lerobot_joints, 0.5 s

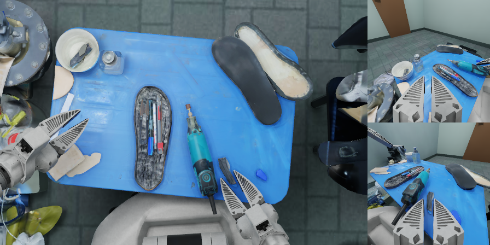R joints -103 -30 -1 -142 15 -32 4, 353 -129 22, 72 37 -59, 46 -89 0, 30. L joints 57 53 -10 -117 -26 47 -51, 524 230 147, 50 -58 -64, -76 -65 0, 21. Camera 414 -19 1467, 7 0 -100, -6 -100 -1
{"right_j1.pos": -102.5, "right_j2.pos": -29.9, "right_j3.pos": -0.6, "right_j4.pos": -141.9, "right_j5.pos": 15.3, "right_j6.pos": -31.7, "right_j7.pos": 3.8, "right_grip.pos": 25, "left_j1.pos": 57.1, "left_j2.pos": 53.3, "left_j3.pos": -10.0, "left_j4.pos": -117.1, "left_j5.pos": -25.7, "left_j6.pos": 46.8, "left_j7.pos": -50.8, "left_grip.pos": 18}

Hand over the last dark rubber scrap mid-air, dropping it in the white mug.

{"right_j1.pos": -101.4, "right_j2.pos": -28.3, "right_j3.pos": -2.6, "right_j4.pos": -141.9, "right_j5.pos": 14.4, "right_j6.pos": -33.8, "right_j7.pos": 1.1, "right_grip.pos": 9, "left_j1.pos": 57.1, "left_j2.pos": 53.3, "left_j3.pos": -10.0, "left_j4.pos": -117.1, "left_j5.pos": -25.7, "left_j6.pos": 46.8, "left_j7.pos": -50.8, "left_grip.pos": 17}
